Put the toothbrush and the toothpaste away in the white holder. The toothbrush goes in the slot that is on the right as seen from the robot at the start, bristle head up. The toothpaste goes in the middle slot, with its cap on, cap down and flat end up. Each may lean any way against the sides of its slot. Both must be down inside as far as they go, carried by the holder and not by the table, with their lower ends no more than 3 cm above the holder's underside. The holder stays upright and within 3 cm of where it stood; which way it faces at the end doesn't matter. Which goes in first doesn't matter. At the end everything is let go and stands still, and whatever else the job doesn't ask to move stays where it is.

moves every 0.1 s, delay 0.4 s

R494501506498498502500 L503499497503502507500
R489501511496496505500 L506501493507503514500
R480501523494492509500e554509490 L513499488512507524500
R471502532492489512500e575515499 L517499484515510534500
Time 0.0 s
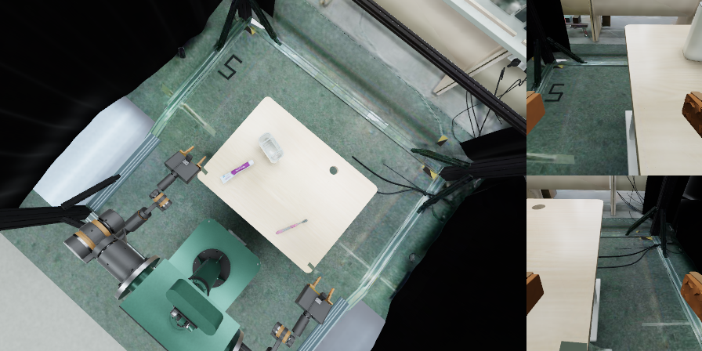C585 R574809152561538570575499434072e479791044 L420817307559537571577500436072e329803196

R467503536489490513500 L520498482515513537500
R466504538489494515500 L521498482514515538500
R465506540489499516493e540528573 L521497484513517537500
R465507541488503516493e528523585 L520498484511519537500
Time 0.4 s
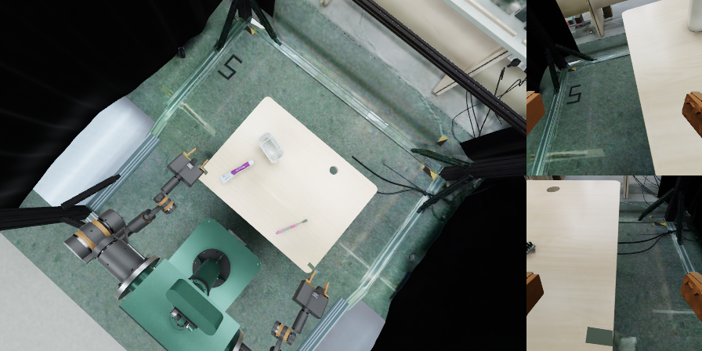C585 R566811159550550571581503441072e492795045 L423817303552544573567531433072e333805198

R466509540487507515491 L518499485509522536500
R465511540487512515493 L517500487508524535500
R465513539486516513490 L515501488507527534500
R465514537485519511492 L515501489506529533500
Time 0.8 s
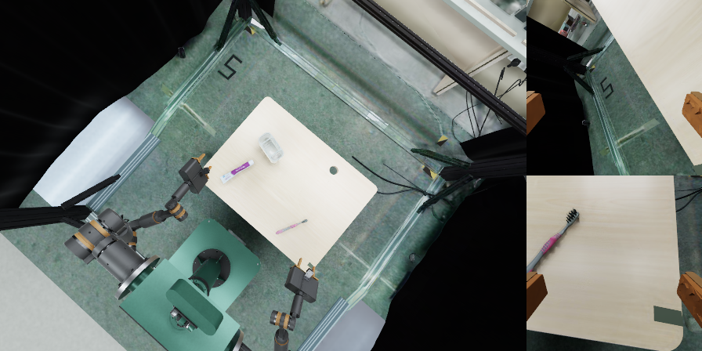C585 R551815175531573561582512444067e512805069 L431816295539557572519572433072e342810212

R465517535485519510489 L513502491505530531500
R465518534485520509492 L511503492504532530500e520494533
R476525526488515506494 L510504493503535527500e513492529
R485531519492509503500 L508507493501536525500
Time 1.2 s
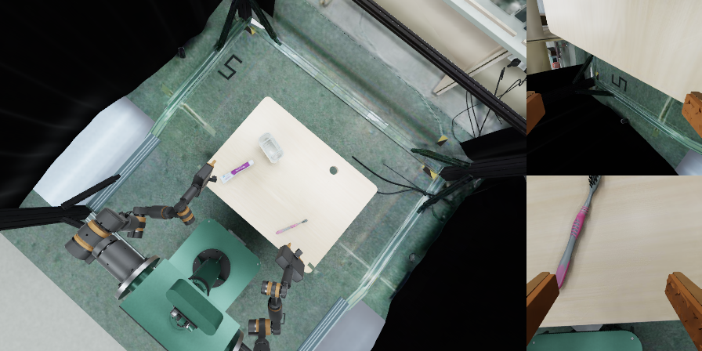C585 R536822191524590536565513425054e508807106 L438816289532569565454571447072e352811230

R494529508496506502500e491496506 L506507495502538523500
R499524502e495501498 L506507496501539521500
R500513500 L504508497501540518495e497485531
R501504498 L504507498502541516495e496485528
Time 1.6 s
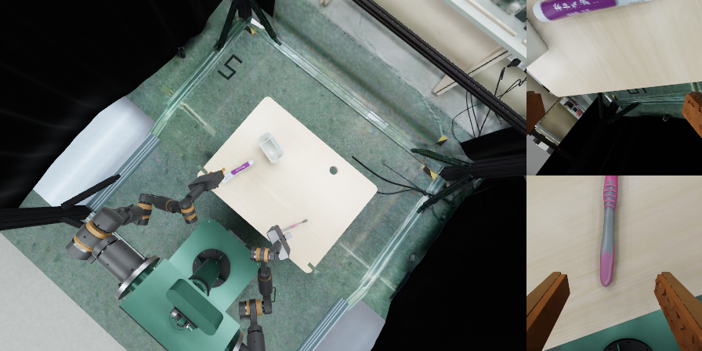C585 R524831204520597512543502410044e498800128 L444819284530580552410542488072e359807246

L504509496501540514500
L505509497501541512500
L504518501502532509500
L505527504502522505500e494497504
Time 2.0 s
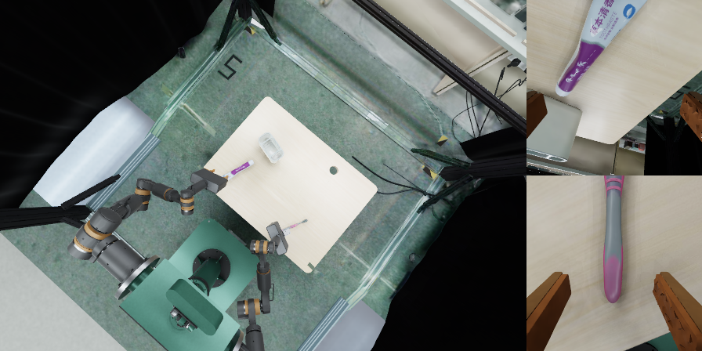C585 R523839206520598509540500408043e496799129 L447822280532589533413513548069e359800263

L504528504501512503500e496507490
L502526503500503502500
L500515501
L497505501
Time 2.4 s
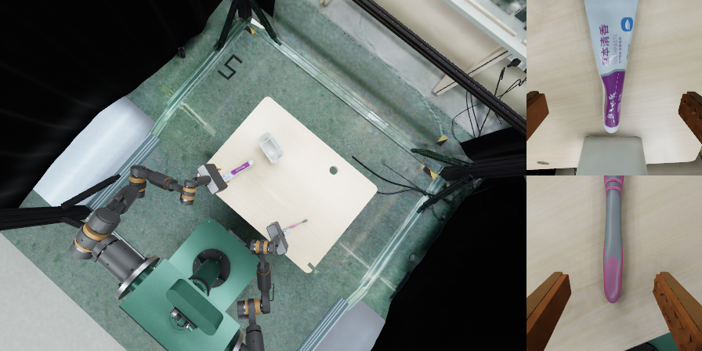C585 R523839206520598509540500408043e496799129 L450828279532593518450501587068e357793275

L498502501
L498502501
L498502501
L498502501
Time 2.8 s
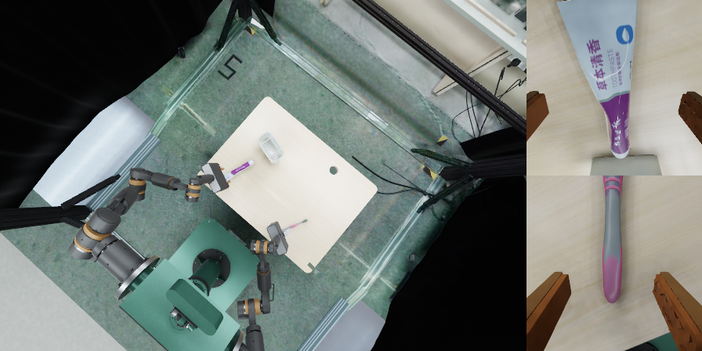C585 R523839206520598509540500408043e497799129 L452836279531594516456500590068e355794273

hold
R502510501499500500487 L501508500500498500493
R504520503500500500487 L504515500500497500493
R505519502500500500494 L505519499499497500492
R504516500 L505520499499497500494e505512482
R502509500 L504516500e505511482
R500502499 L504512499
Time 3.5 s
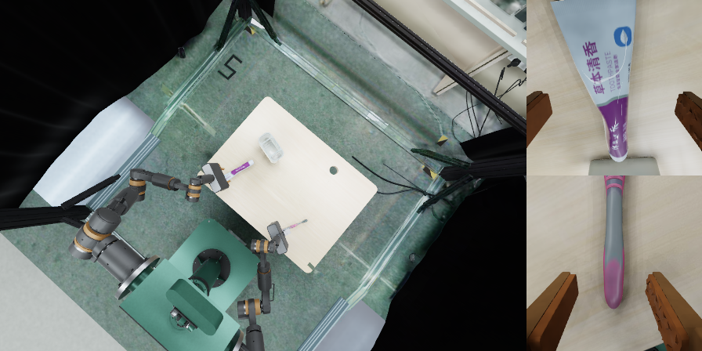C585 R524842206520598509540500408033e497800129 L452838279531594516455499589063e355795271

R500500500500500500470 L502506501500500500463
R500500500500500500470 L500502500500500501463
R500500500500500500480 L499501500500500500472
R500500500500500500487 L500500500500500500484
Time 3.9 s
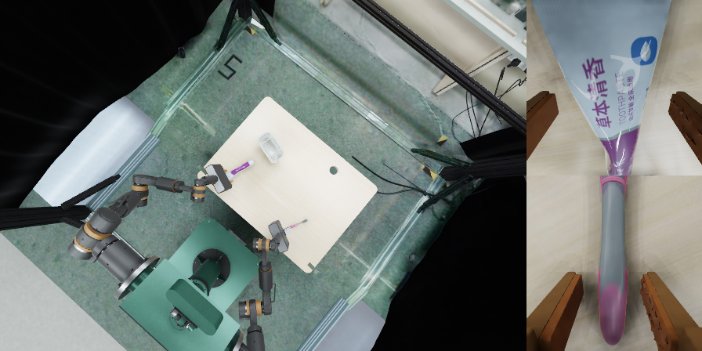C585 R525847206520598509540500408030e498800128 L454846279531594516452500588058e357799266

R500500500500500500487 L500500500500500500484
R500500500500500500487 L500500500500500500485
hold
hold
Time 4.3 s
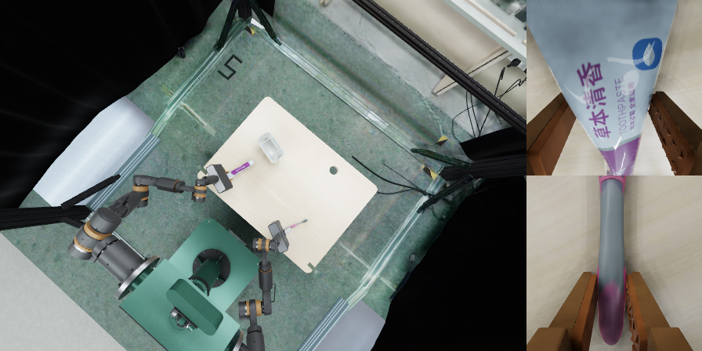C585 R525847206520598509540500408014e498800128 L455847279531594516452500588037e357799266

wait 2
R500490501500500500505 L500490501500499500505
R500479501 L501480501
R495470507505493501500 L507468504498492495500
R492464512510487502500 L511459507495484490500
R488470518516480501500 L517462512490475485500
R484476524521474500500 L522468516487468481500
R483479522522474499500 L523470516484467481500
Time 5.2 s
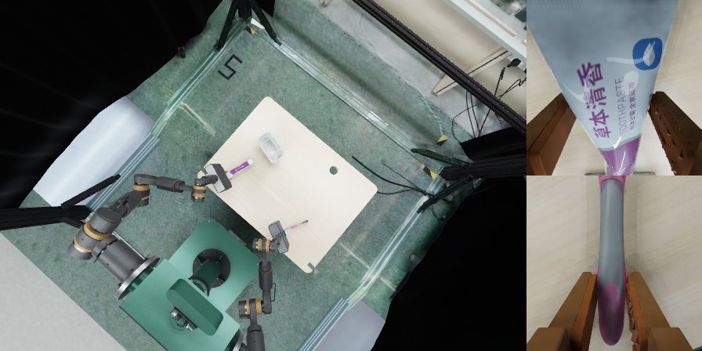C585 R525842207519598510542501409014e498800128 L454841280530594517449501586037e359799266

R483479523523475497500 L522471514482468481500
R483480522523476494500 L522470516481469480500
R483480522524477492500 L523470516479470480500
R484481522525478491500 L523470516477471480500
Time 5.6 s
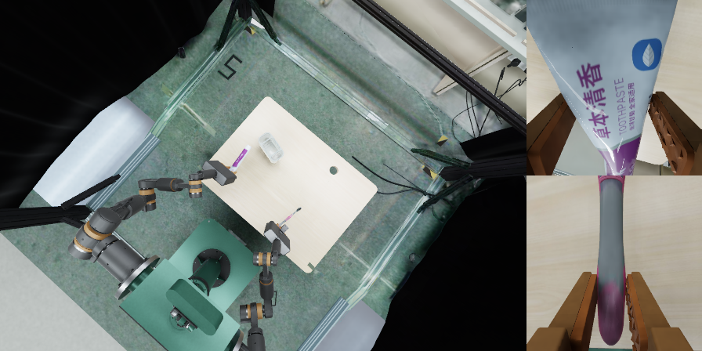C585 R518829216509591541569524432014e500803122 L462825286545588518422529556037e364802259

R484481521525480490500 L523470515475472480500e530499480
R484481521526482488500e543501474 L522470517474473480500e530495484
R484482521527483486500e549497480 L523469517474475480500
R485484520526486485500 L523469516471477480500
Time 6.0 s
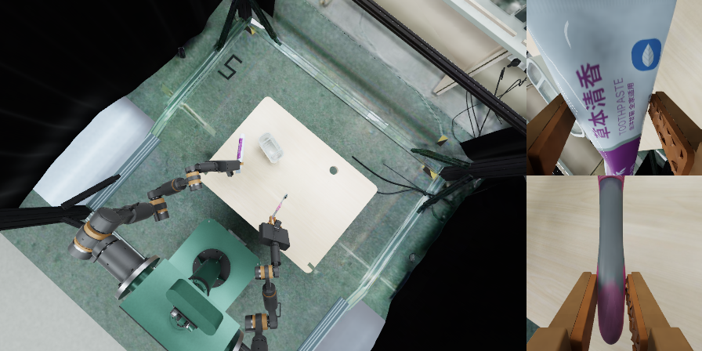C585 R510819228495568573590534474014e507807108 L472812293562577518422563501037e375804248

R485484520526489486500 L523469516470478480500
R488489514519492490500e515497502 L523468517469480480500
R494494509512496493500e512497504 L523468515468482480500
R497497505506498496500 L523469516468483481500e530481498
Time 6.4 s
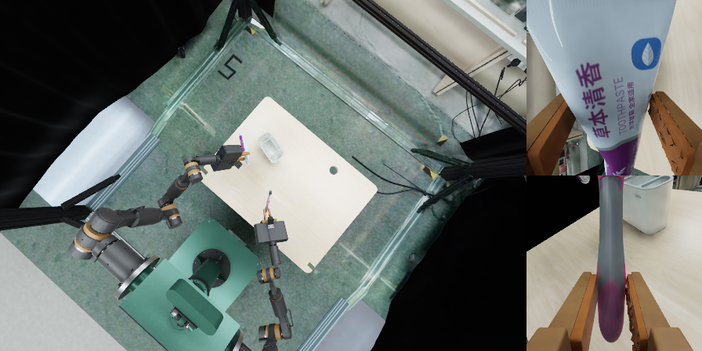C585 R502809238482535592598518513014e522807098 L481799301576562517454570446037e389802239

R499502501 L524470516468485481500e527481500
L529480515475490486500
L536488512482494490500
L531497508491497495500
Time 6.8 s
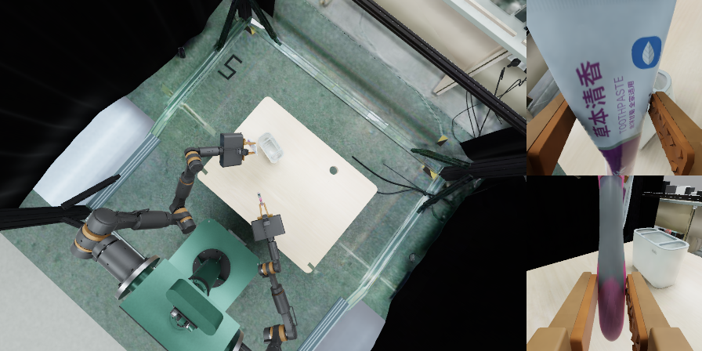C585 R498803244475513596597499525014e526806098 L491786308588545516496541409037e405795234

Re511497501 L524502505
Re511497501 L513502502
L503499500
Le497502503
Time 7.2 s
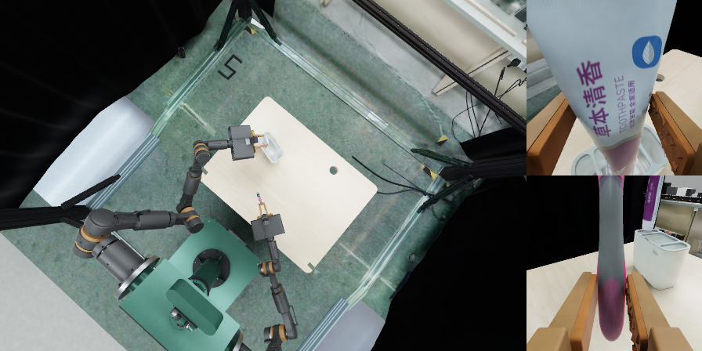C585 R498803244475512596597498526014e527806098 L504779314593533516514507401037e415787235

hold
hold
hold
hold
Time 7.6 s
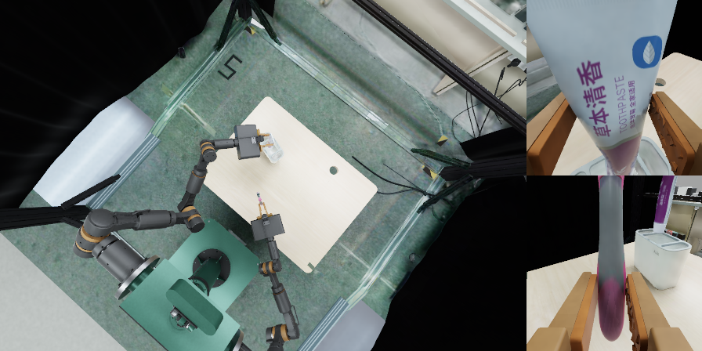C585 R497803244474512596597499526014e529806099 L509780314593533515514505401037e416785236

hold
hold
L500508502
L500516505
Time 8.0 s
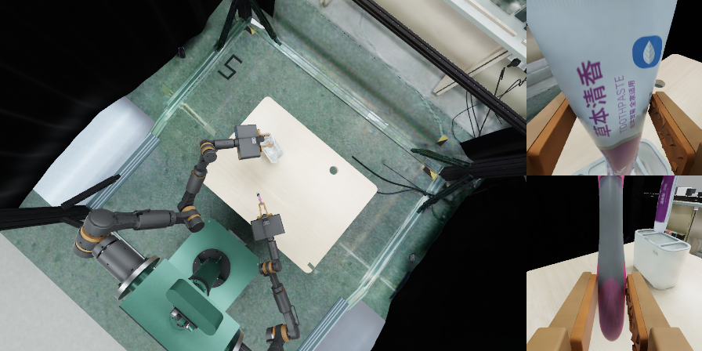C585 R497803244475512596597499526014e529805099 L509779314593533515514506401037e416786236

L500524503
L499528501
L499539500
L500548500
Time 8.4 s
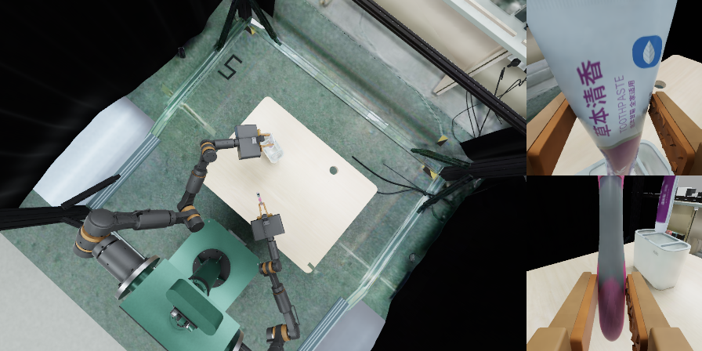C585 R497803244475512596597499526014e529805099 L510781315593532515514506401037e415786236

L499544499e481513502
L499536499e483511504
L498526499
L499517499
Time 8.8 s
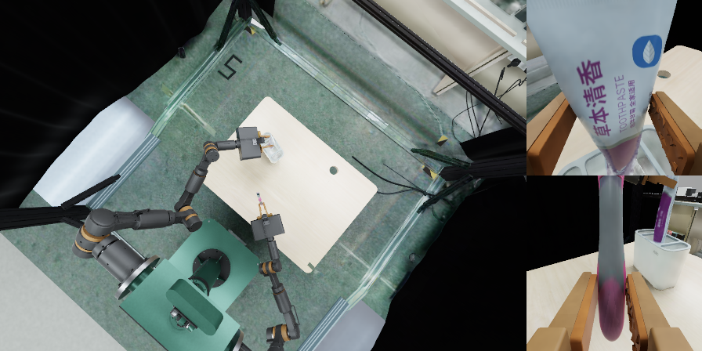C585 R497803244475512596597499526014e529805099 L510795316594532515514506401037e411790236

L500507500
hold
hold
hold
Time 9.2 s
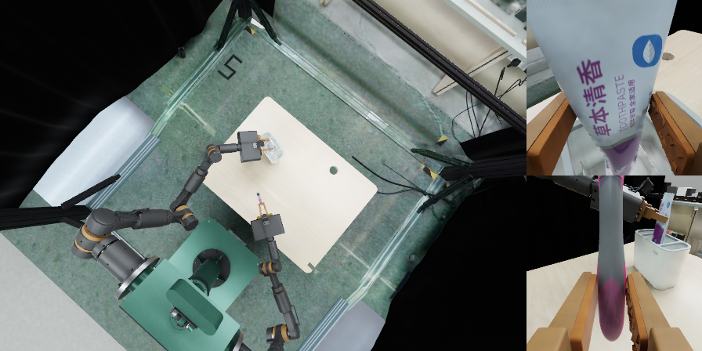C585 R497803244475512596597499526014e529805099 L510809315593533515514505401037e405794236

L500500500500500500520
L500500500500500500520
L500500500500500500512
hold
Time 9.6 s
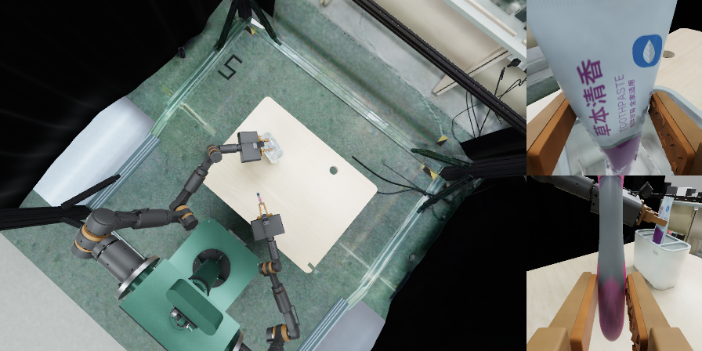C585 R497803244475512596597499526014e529805099 L510811315593533515514505401037e405794236

hold
hold
hold
L490498498
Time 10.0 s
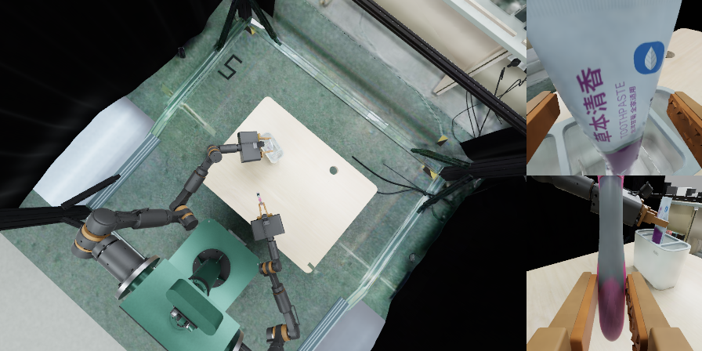C585 R497803244475512596597499526014e529805099 L510810315593533515514505401056e405794236

L479495497
L471492489499504499506
L467488481498508498506
L474486469495514497500
L483483458493520496500
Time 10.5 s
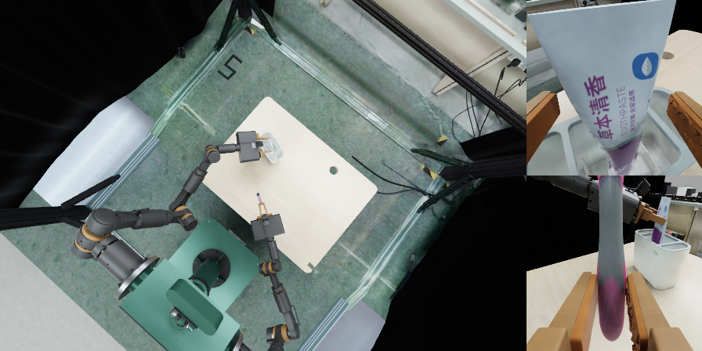C585 R497803244475512596597499526014e529805099 L507809315593532515514506401056e403795236

L486482456493522496495
L487482456492523495495e482502523
L487481456492523495490e485500522
L486483456493523496492
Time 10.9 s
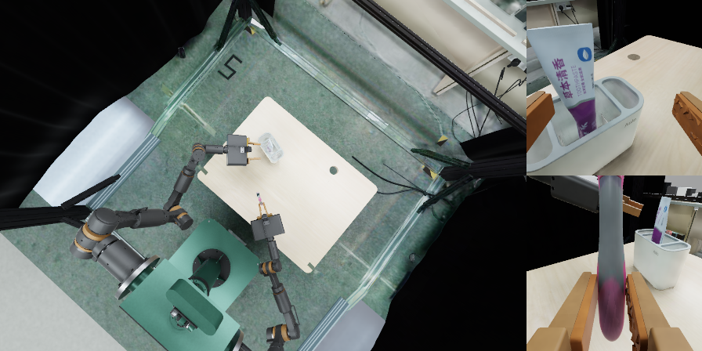C585 R497803244475512596597499526014e529805099 L495803303596529496496499400062e396799237

L487481455493523495492
L488481455492523495494
L495485458493519496494
L502488461495514497500
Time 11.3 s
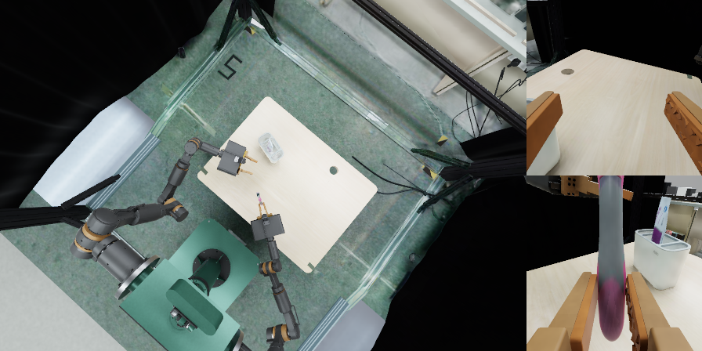C585 R497803244475512596597499526014e529805099 L489795282589519459460488409052e390800245

L509494470498508498500
L515499479
L509500488
L502500496
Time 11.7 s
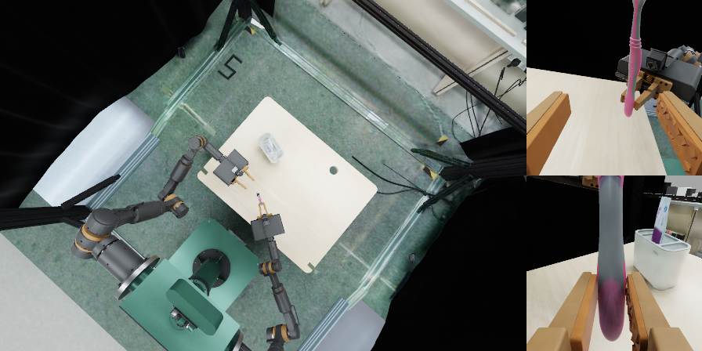C585 R497803244475512596597499526014e529805099 L485788263573508432433483427044e391798249

hold
hold
L507500494499500499495
L515499488498500497495
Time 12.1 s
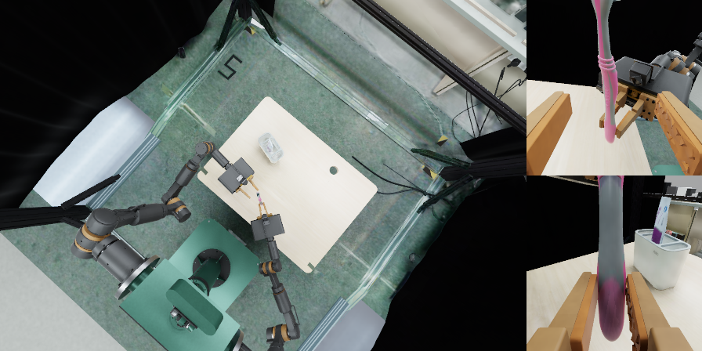C585 R497803244475512596597499526014e529805099 L490787255569506428429484431043e395798245

L516499485499500498489
L515500485499500499489
L508500491499501499489
L501500497500501500489
L500500500500500500489
